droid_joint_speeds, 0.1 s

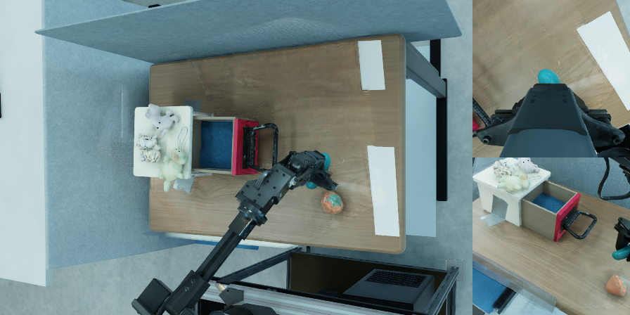R joints -27 27 2 2 60 1, 333 -164 62, 0 1 -100, -47 -88 -1, 23. Camera 380 -479 913, -3 50 -87, 5 -86 -50

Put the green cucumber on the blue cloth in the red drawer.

[0.14, -0.05, 0.03, -0.02, 0.15, 0.36, 0.75]
